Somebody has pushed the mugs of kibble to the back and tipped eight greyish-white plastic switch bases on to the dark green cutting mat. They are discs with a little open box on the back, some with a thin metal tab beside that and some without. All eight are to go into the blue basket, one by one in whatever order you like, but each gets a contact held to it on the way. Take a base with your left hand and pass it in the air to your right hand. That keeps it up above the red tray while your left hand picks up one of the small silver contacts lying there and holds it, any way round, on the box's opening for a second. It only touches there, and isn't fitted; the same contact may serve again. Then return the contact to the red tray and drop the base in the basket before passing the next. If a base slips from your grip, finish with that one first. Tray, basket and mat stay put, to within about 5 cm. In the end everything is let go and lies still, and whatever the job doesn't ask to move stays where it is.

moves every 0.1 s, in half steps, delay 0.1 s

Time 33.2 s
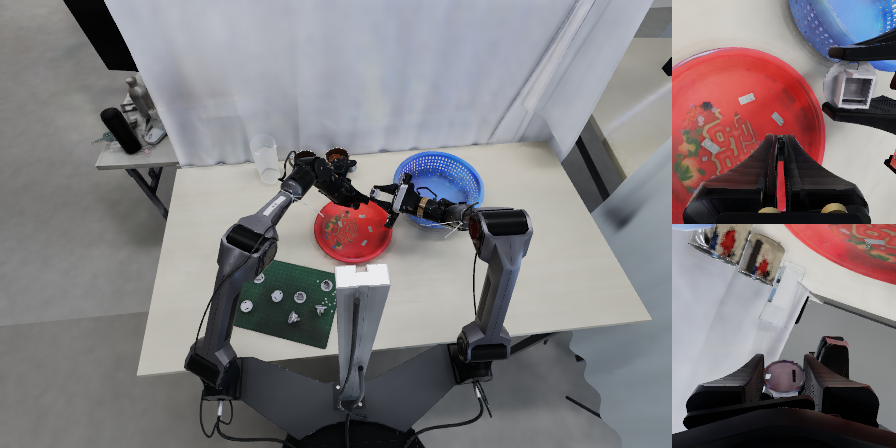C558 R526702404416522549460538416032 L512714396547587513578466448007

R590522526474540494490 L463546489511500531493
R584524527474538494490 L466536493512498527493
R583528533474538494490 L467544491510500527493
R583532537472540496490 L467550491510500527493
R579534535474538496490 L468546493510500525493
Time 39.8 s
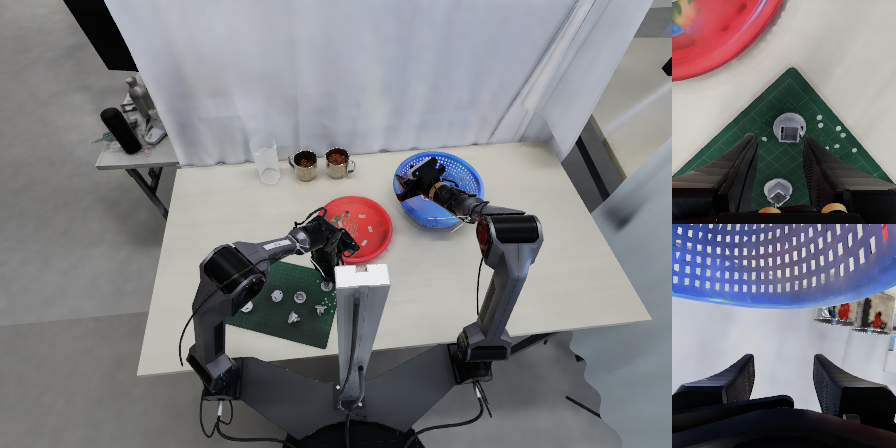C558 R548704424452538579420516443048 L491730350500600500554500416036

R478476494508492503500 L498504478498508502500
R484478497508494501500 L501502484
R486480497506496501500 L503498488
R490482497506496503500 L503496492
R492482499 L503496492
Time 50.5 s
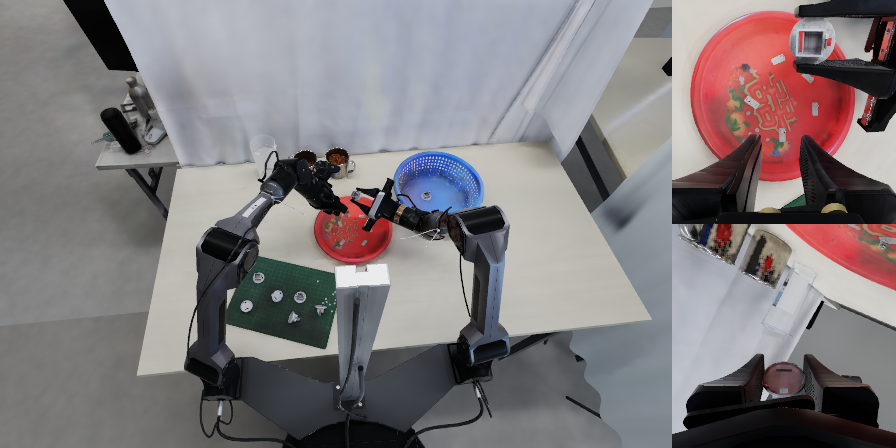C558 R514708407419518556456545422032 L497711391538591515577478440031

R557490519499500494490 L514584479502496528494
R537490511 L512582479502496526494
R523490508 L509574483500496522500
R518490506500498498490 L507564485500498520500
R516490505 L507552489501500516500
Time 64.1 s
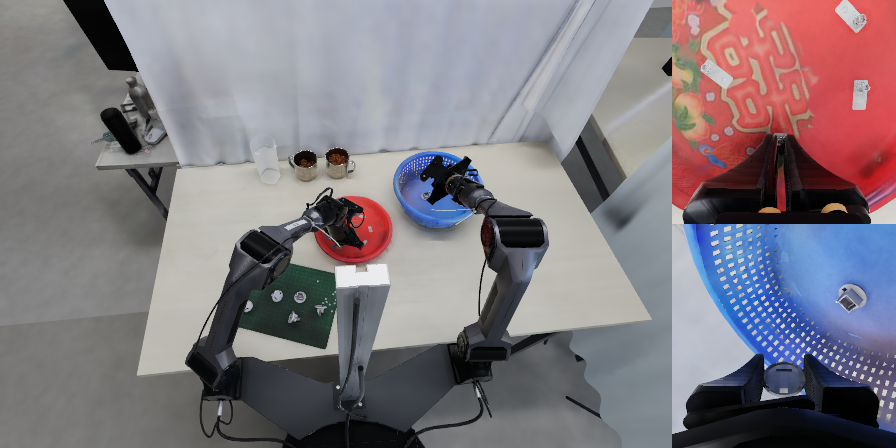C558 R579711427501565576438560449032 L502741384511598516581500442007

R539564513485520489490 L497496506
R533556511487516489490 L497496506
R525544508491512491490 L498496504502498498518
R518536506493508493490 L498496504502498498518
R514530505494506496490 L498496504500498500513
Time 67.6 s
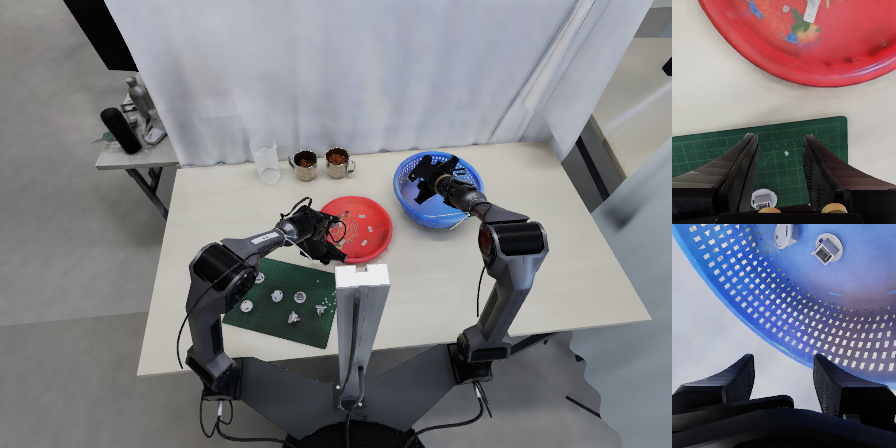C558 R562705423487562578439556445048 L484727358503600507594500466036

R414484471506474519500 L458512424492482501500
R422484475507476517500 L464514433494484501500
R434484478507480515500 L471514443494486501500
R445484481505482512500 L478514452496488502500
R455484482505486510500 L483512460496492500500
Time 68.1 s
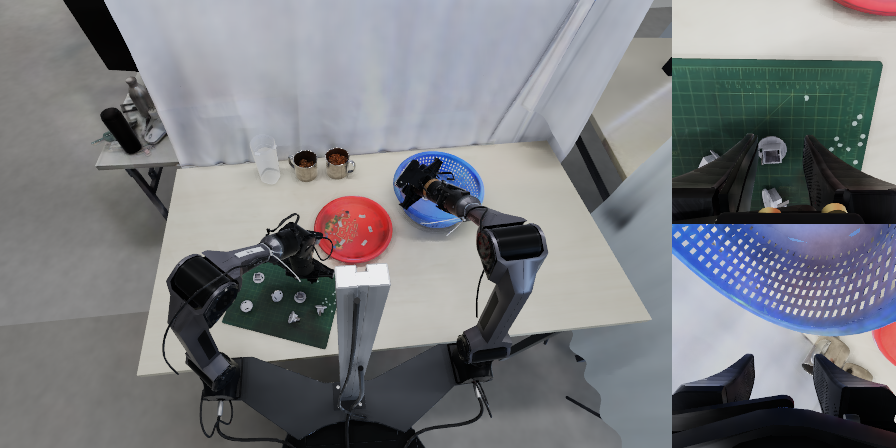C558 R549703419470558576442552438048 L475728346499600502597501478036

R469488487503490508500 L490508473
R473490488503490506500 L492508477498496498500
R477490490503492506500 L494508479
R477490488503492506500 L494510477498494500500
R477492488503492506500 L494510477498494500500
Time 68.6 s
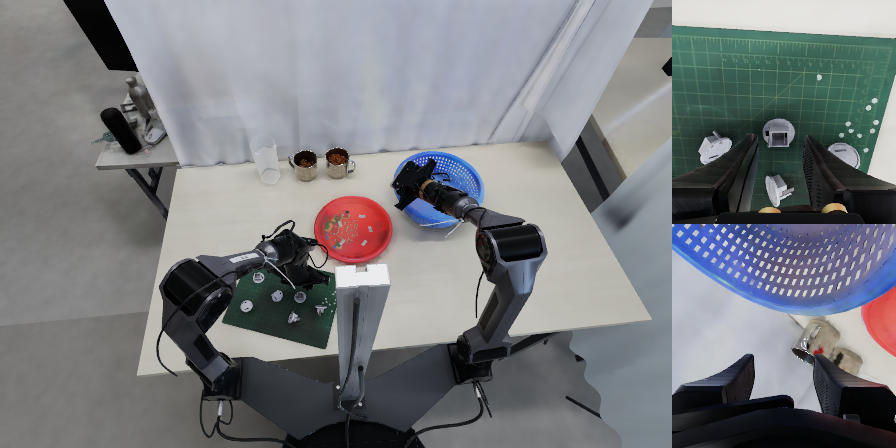C558 R545703418465556575443551436048 L473729342498600501598502480036

R479490488503492506500 L494510477
R479490490503492506500 L494510477498496498500
R481490490504494504500 L496508482
R485490491504494504500 L499506486
R489492493 L503504490
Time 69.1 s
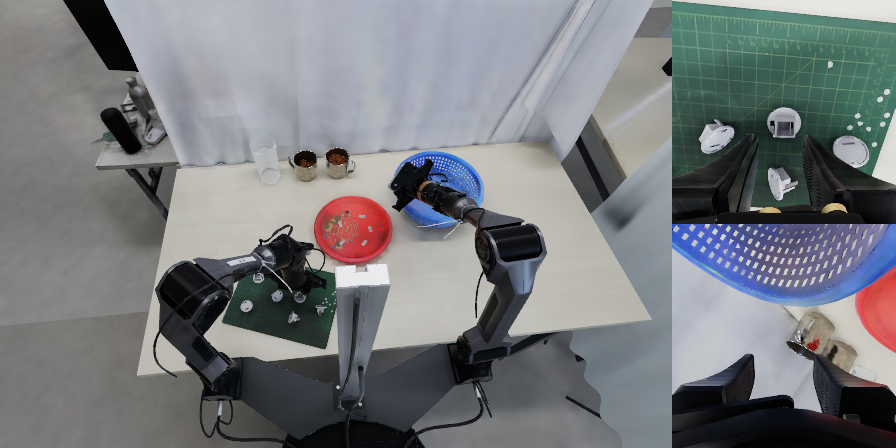C558 R542702417463555575444551435048 L471730339498600500598502483036

R491492493 L503504492
R493492493 L503504492
R495492494 L503504492
R494492496 L503502494
R496494498
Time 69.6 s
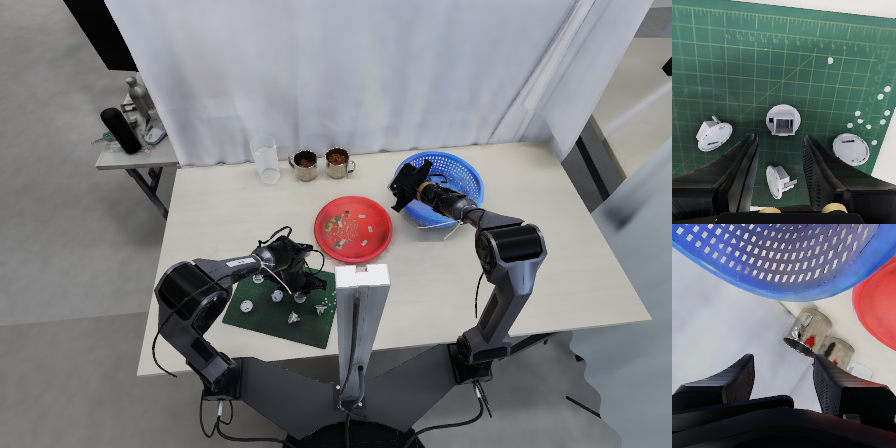C558 R541702416461554575444550434048 L471731338499600500599501483036

hold
hold
hold
hold
L502518502
L502536504
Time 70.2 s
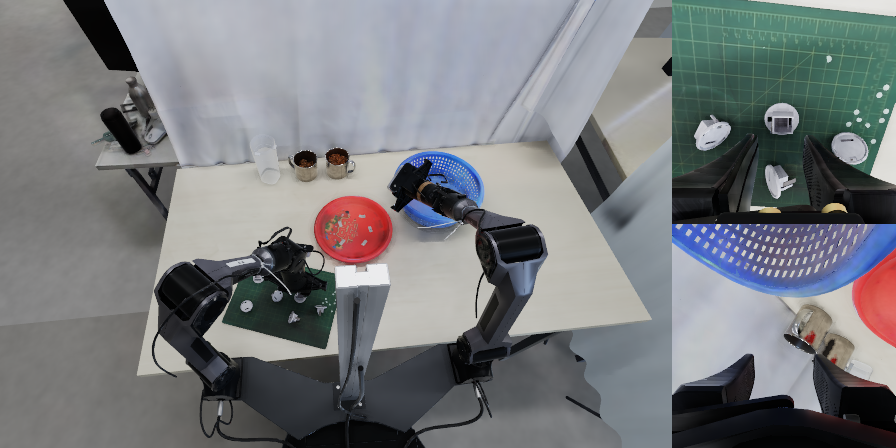C558 R541701416460553575444550434048 L472731338499600500599501483036

L502548504
L500550502
L498538502
L498528502
L498518500
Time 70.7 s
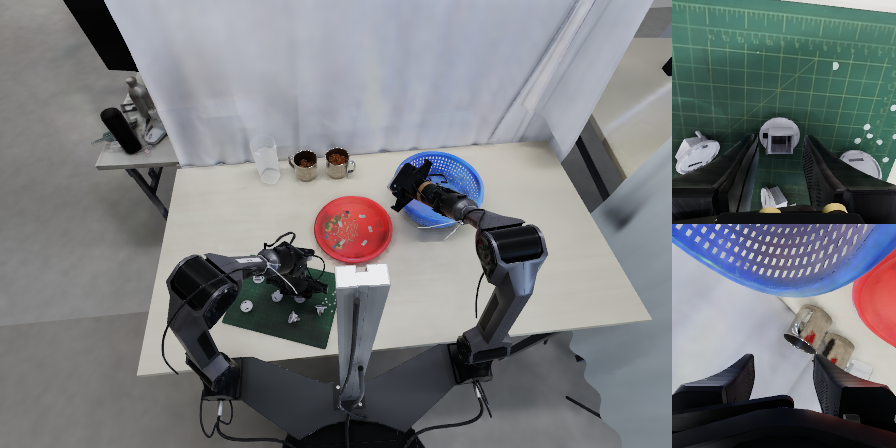C558 R541701416460553575444550434048 L472738339500600501599500483036

L498514500
L498510498
L496510498
L496508498
L496508498
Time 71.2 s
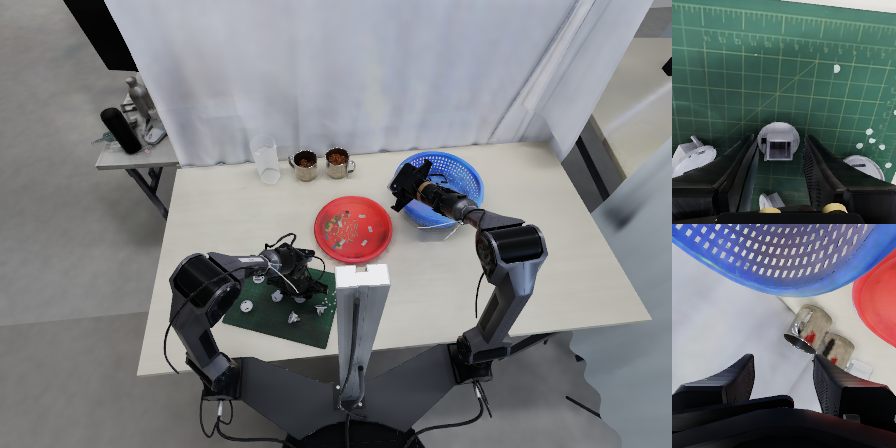C558 R541701416460553575444550434048 L472739339500600501599500483036

L496506498
L498504500
L498502500500500500464
L500502502500500500464
R491502487500496504500 L500470502500500498478
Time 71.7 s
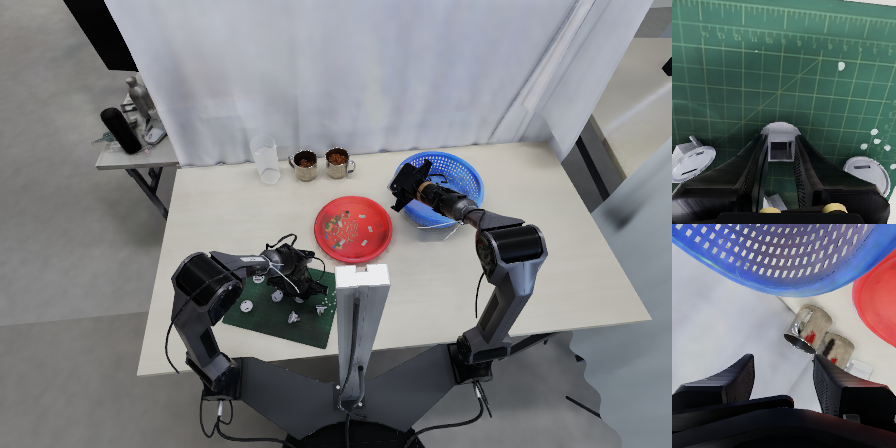C558 R541701416460553575444550434048 L472740339499600500599501483017

R480506474499492508500 L500440500500500500483
R482506478499494508500 L500444500502500500483
R467508465501488512500 L501438506502502498483
R454510450502484518500 L501436510
R451510444504480520500 L503432510
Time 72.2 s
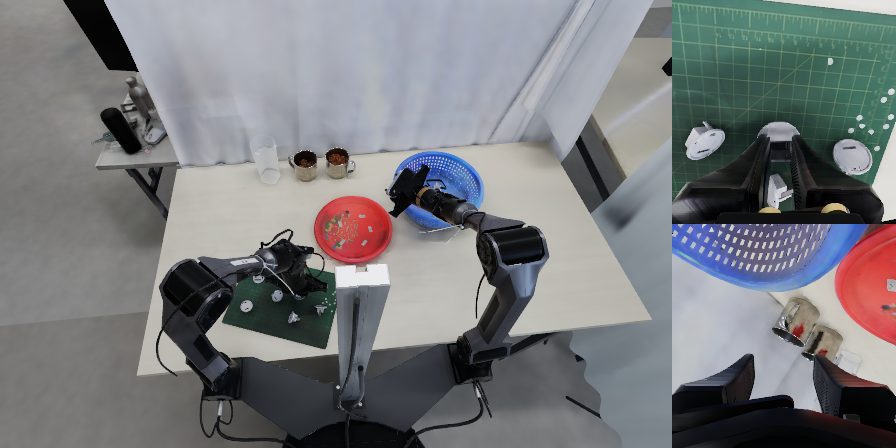C558 R536703410452551572445546431048 L472731339500600500599500483017

R447510439504480522500 L513438533503506490490
R445508437504478524500 L520446554506512482490
R447506441504480522500 L523454564506514478490
R449506441504480522500 L528460571508516477490
R449510443502480522500 L530464575506518476490
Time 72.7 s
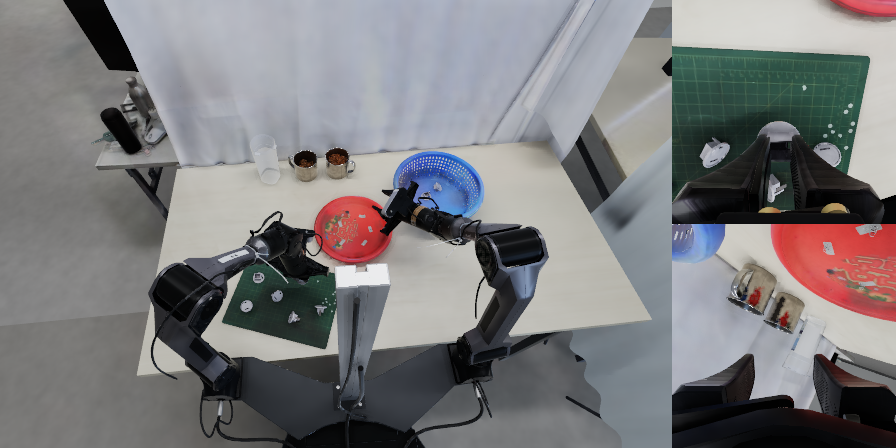C558 R526705397436540565448539424048 L476722348511599503597490477017

R449514441502480522500 L531466579506520474490
R464514457501486516500 L523474558506514482490
R459516460501486516500 L523474558506514480490
R451518462501486516500 L525472564506516478490
R440520455500482520500 L532466577506520474490
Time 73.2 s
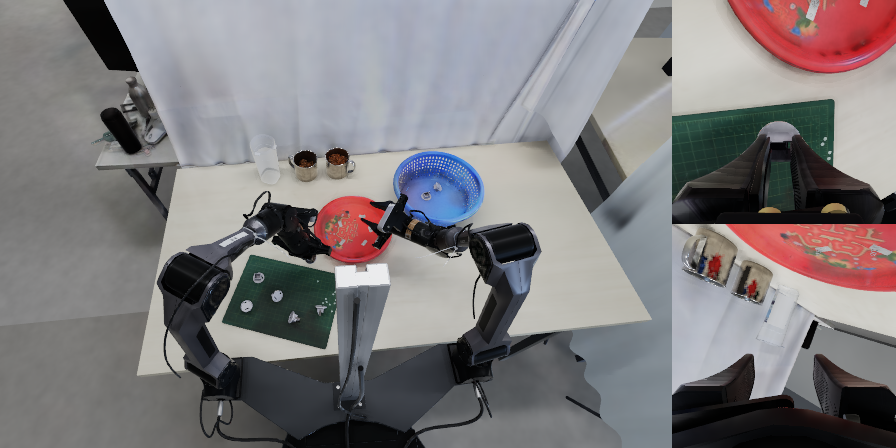C558 R517707388424530557452534419048 L481718362526596505592477467017

R455516466501486514500 L523470558506516480490
R450516476501488512500 L523470554506514482490
R447518483499490512500 L524472552506514482490
R443518487499490512500 L525472554506516480490
R450512494501492510500 L522472548504514482490
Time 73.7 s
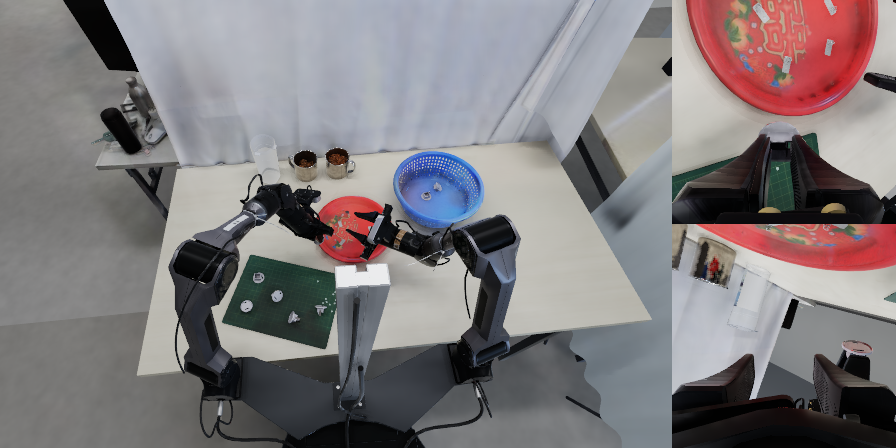C558 R506710382416523550457529414048 L486715375539592506584466458017

R460506499503494508500 L517476538503512486490
R466506503501496506500 L514478529503510488490
R471506506 L510480523503508490490
R475506508 L508482519503506492490
R477506508500498502500 L509482515503506494490
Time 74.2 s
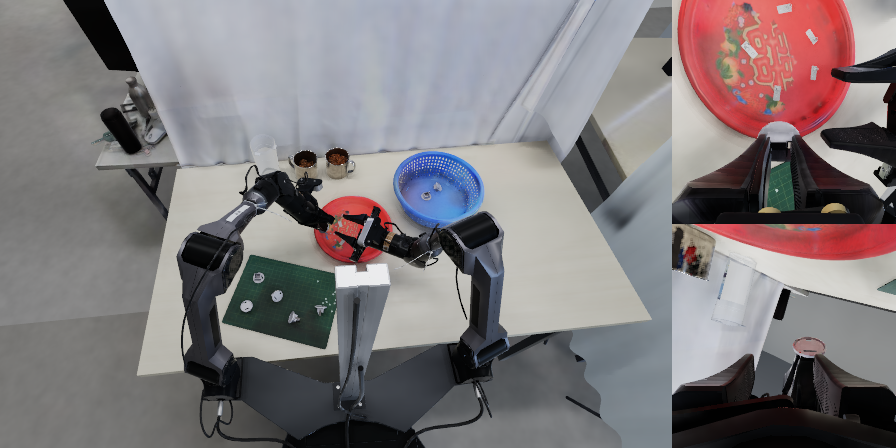C558 R499711381414519548458528414048 L488713381546588505579461453017

R479508508 L507482515503506494490
R479510508500498502500 L507482515503506494490
R481512506 L507482515503504494490
R486510505 L505484508501504494490
R492508505 L504486504
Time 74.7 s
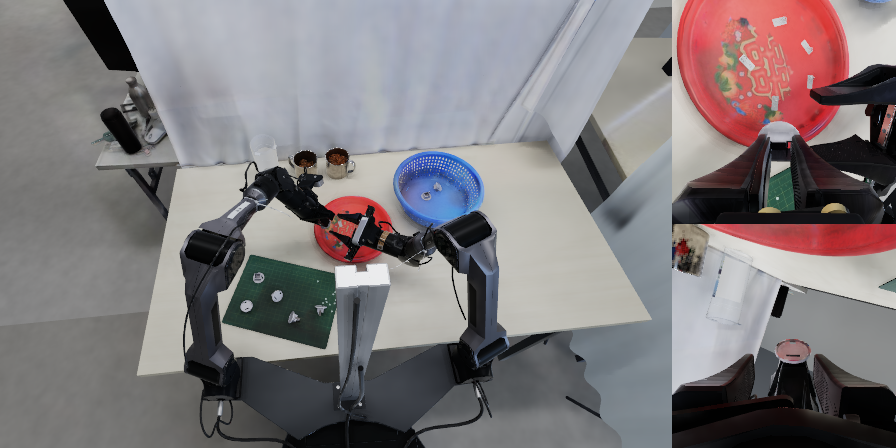C558 R496711382414518547459529413048 L489712384549587505578459452017

R496506504 L502488502
R498506504 L502488502
R498506504 L502488502
R498506504 L502488502
R498506502 L502492500
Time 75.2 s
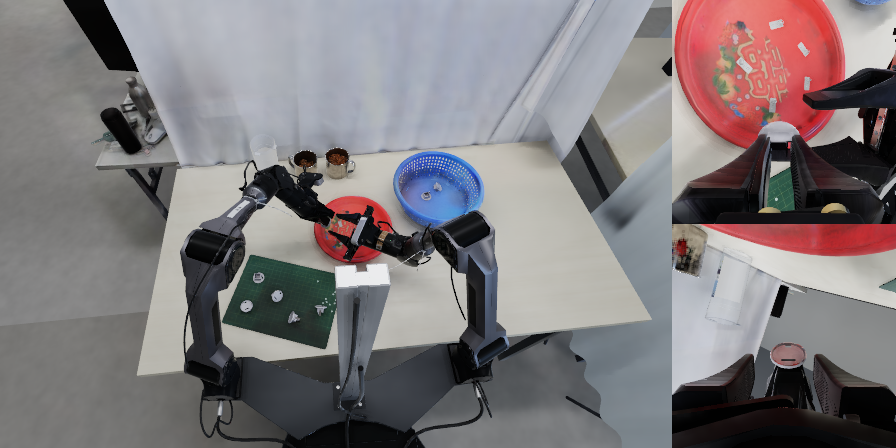C558 R495712383413518547459528413048 L490711384550587504576458451017

L500496500
hold
hold
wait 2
R488500505
R479502508
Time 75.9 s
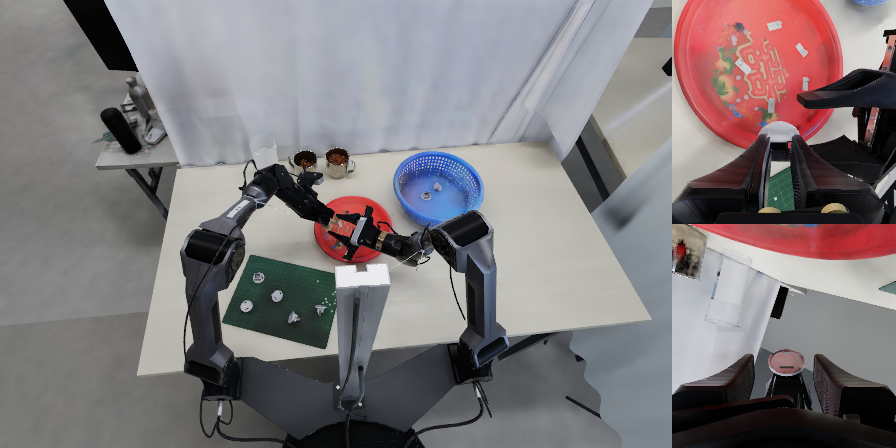C558 R495712383413518547459528413048 L490710384550586504576458451018

R475502510500502502500
R483506509
R487508509
R489510509
R487510509
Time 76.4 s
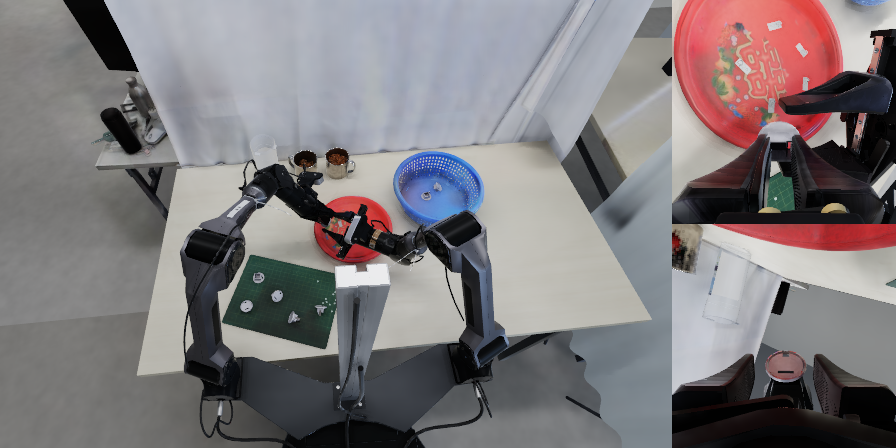C558 R490712385413516547458528414048 L490710384550586504576458451018

R489508507
R492508505
R494508505
R496508504
R500508502
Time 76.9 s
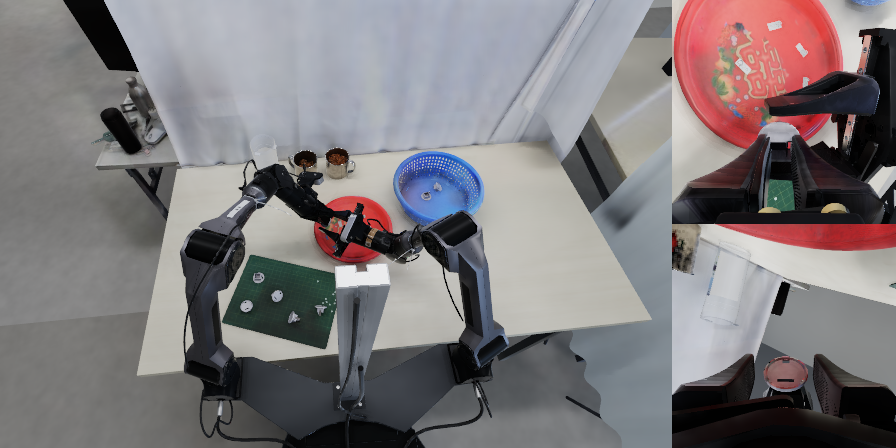C558 R488712386413516547458529414048 L490710384550586504576458451018

R500506502
R502506502
R502506502
R500506500
R500504500498500500460
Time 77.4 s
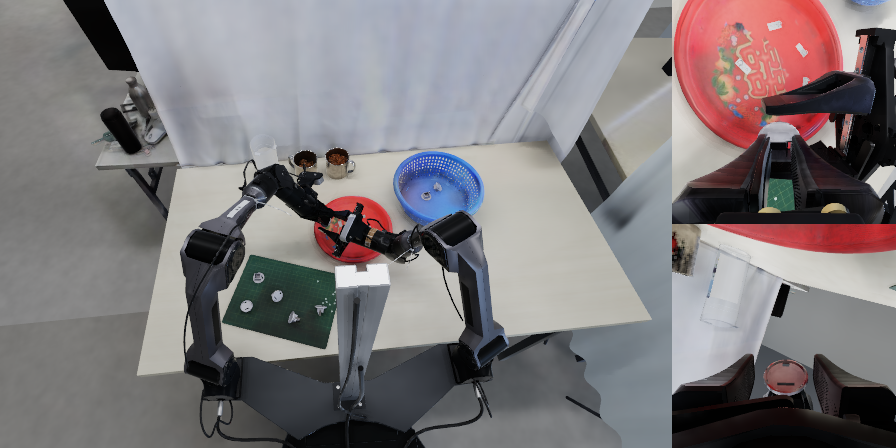C558 R488713386414517547458528414048 L490710384550586504576458451018

R500502500498500500460
R500500500500500500465
R500500500500500500468
R500500500500500500468
R500500502500500500468
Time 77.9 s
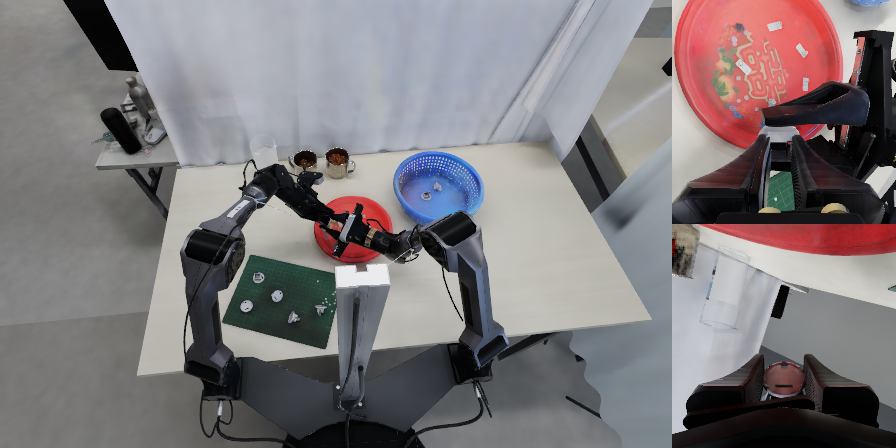C558 R488713386414517547458528414032 L490710384550586504576458451018

L500500500500500500515
L500500498500500500515
L484474497500500500512
L470448495
L470452495
R515494509502498498490 L474450498507498509500
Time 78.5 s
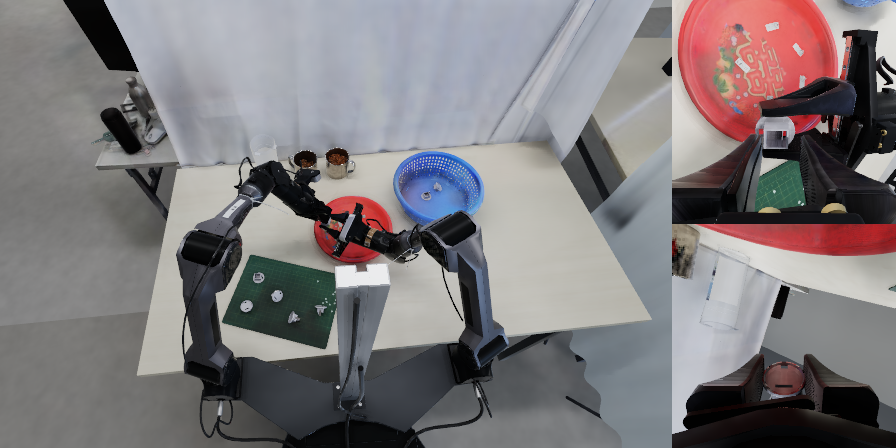C558 R488713386414518547458528413032 L487704384551586504575457450031

R530490521504496496490 L480452498511496515500
R551482536506496495490 L500482498512498525500
R563474543508494495490 L522512498509504531500
R566468546510492495490 L536538497505506533500
R564468546510492495490 L540562503505504531500
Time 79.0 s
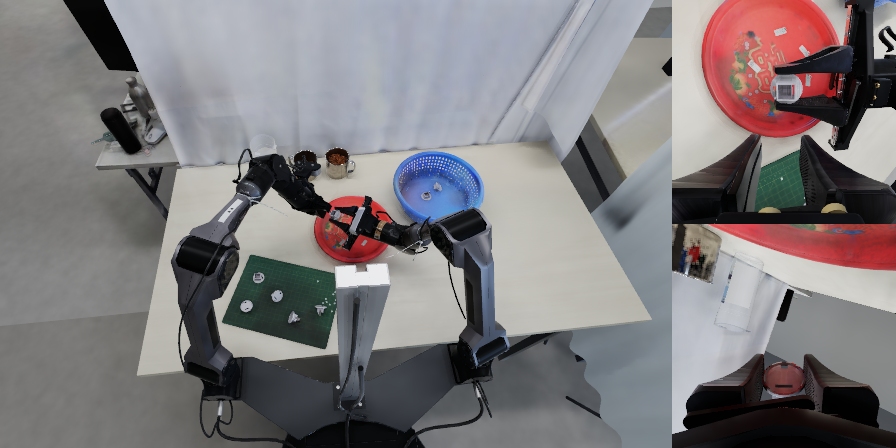C558 R498711393413519546461531414032 L488700382539592509580472447031

R565468544511492493490 L538580507506502527500
R565470542511492493490 L539588511510502525500
R546476528508494495490 L527568510508500519500
R544476528506494495490 L525572508506500519494
R546474530506494495490 L524576506507500517494
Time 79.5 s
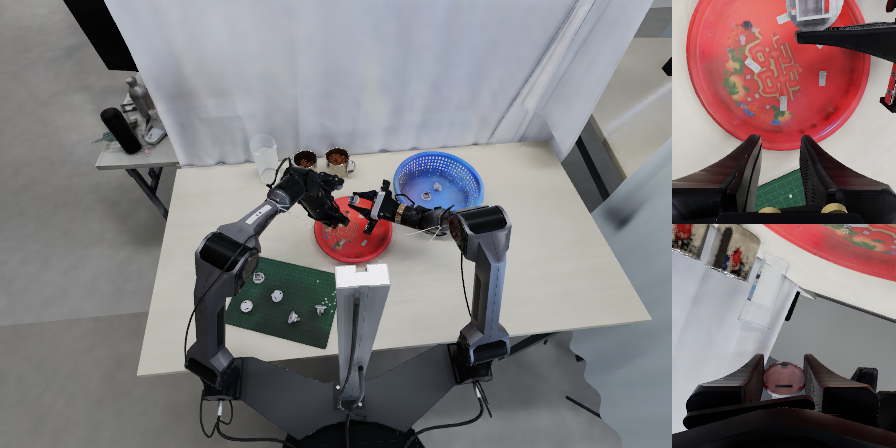C558 R509708402412520544465537414032 L494713383525596512582486444029

R547472532508492495490 L526580506507500517500
R547476532508494497490 L524576504507500515500
R534482521506496497490 L518564504505500512500
R523488510 L514554503505500510500
R514492505 L512546505505500508500
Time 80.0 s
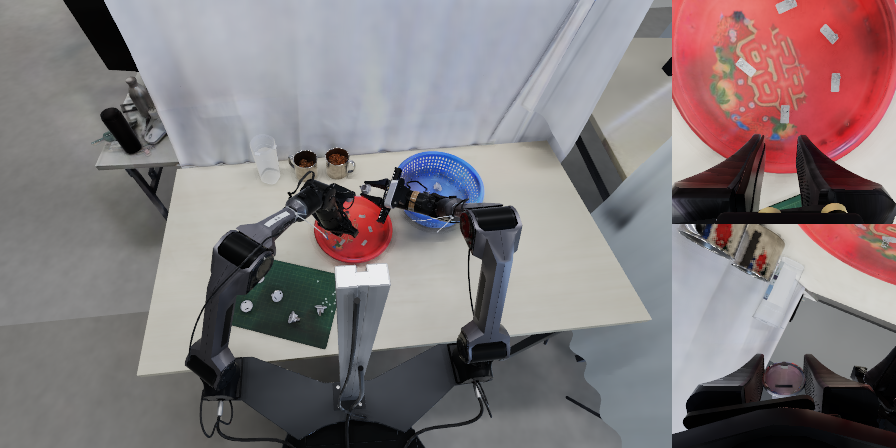C558 R517704408412521543468542415032 L498724383517597515582494443026

R512492503502496500490 L510540503503500508500
R510492503 L508536503503500506500
R510494503 L506534503503502506500
R508494503 L508530505503502506500
R508494501 L508530503503502506500
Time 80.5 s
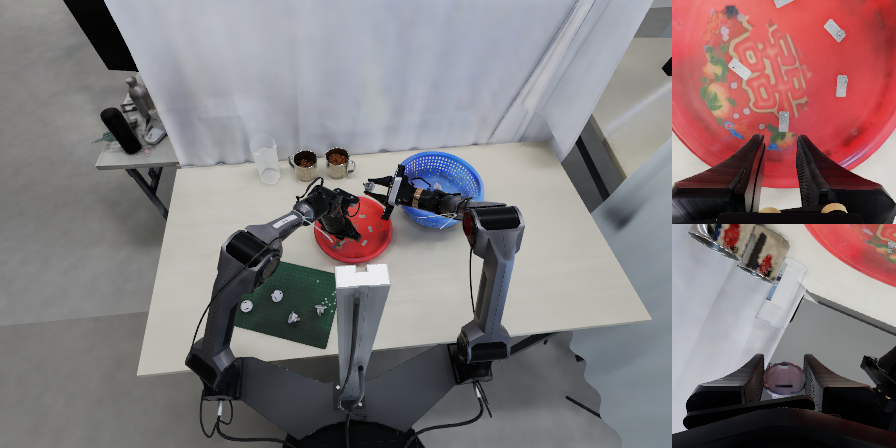C558 R520703410412521542469543415032 L500729383514598516582498443026

R506494501502496500490 L508528501
R504496498 L508520503
R502496498 L506514504
R500498496 L502514504
R500496496 L502514502
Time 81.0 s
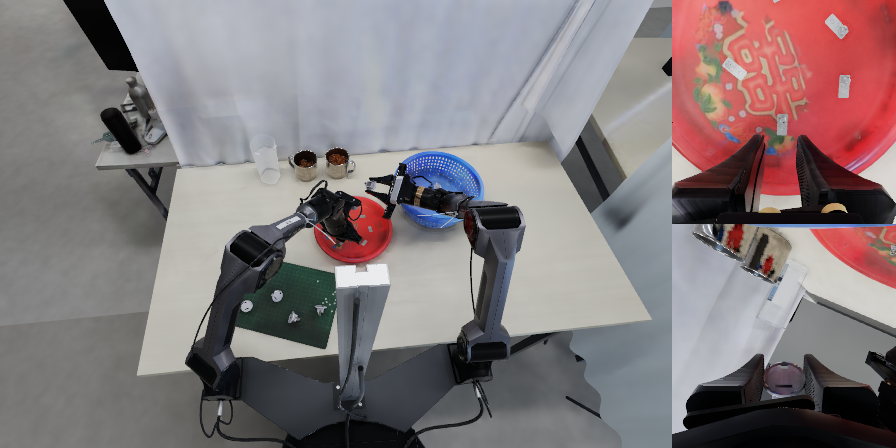C558 R521703411412521542470544415032 L501731383513598516582499443026

R500496496 L502514502
R500498496 L502514502
L502512500
L500508498
L500504498
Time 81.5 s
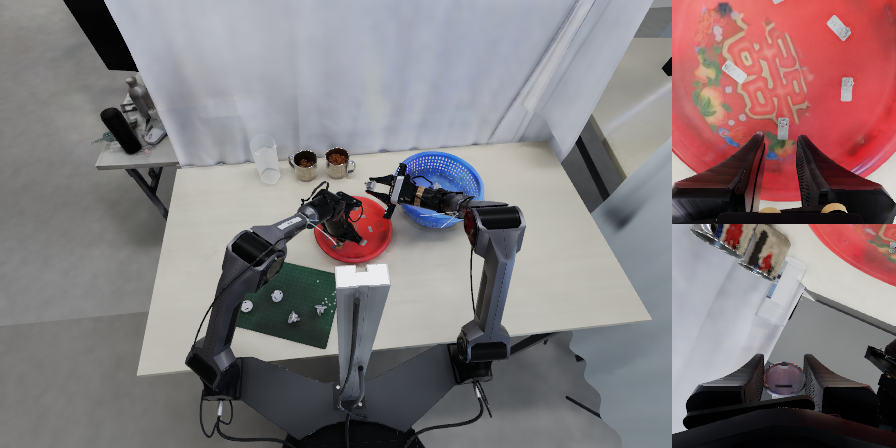C558 R521702410411521541471543415032 L501733383512598517582500443026

hold
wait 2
L502516502
L504532504
L506540504
L506540504498502500500
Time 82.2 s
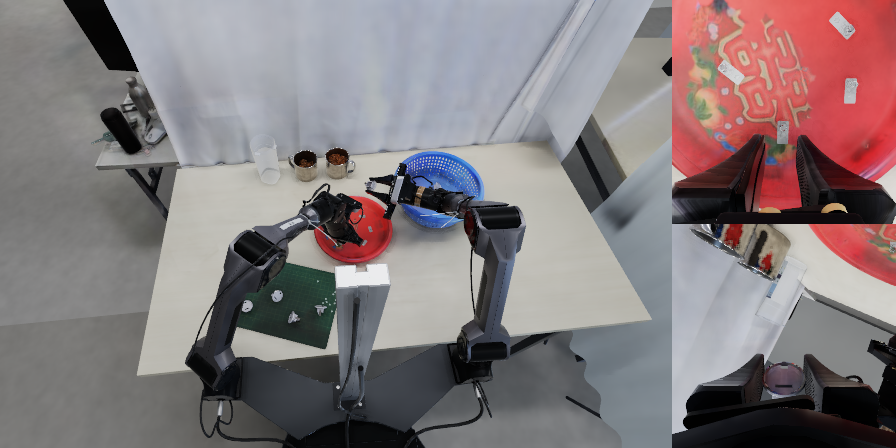C558 R521702410411521541471544415032 L501737384512598517582500443026

L504528504
L504518504
L504506504
L504500504
L504498504
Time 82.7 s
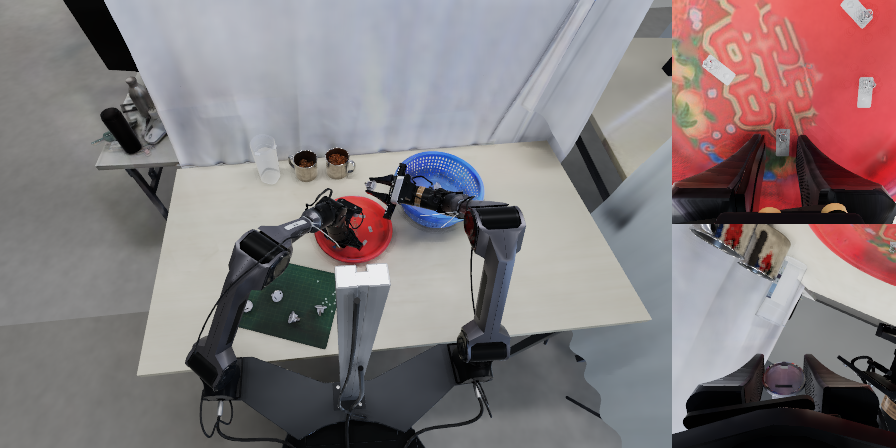C558 R521702410411521541471543415032 L501741384511598516582500442026

L504500504
L502500504
hold
hold
hold
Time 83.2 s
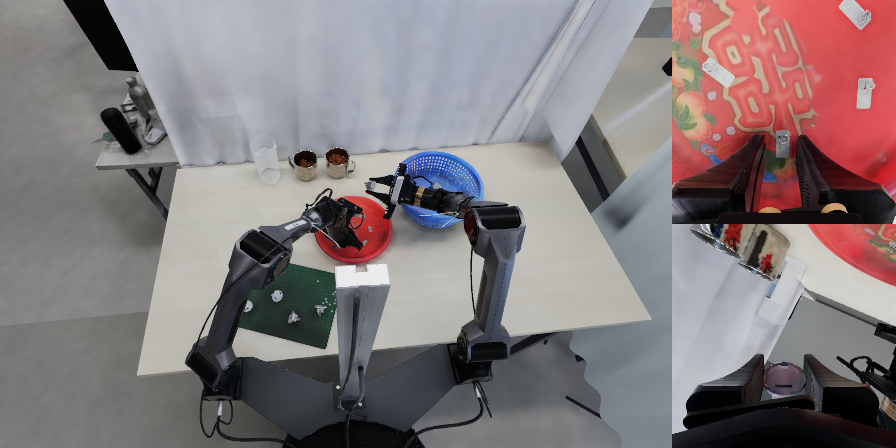C558 R521702410411521541471543415032 L502741384511598516581500442026

L502500502500498500474
L500500502500498500474
R490508501 L489480487500500500488
R480518498 L478460472500500500493
R474526498 L480432476501498494493
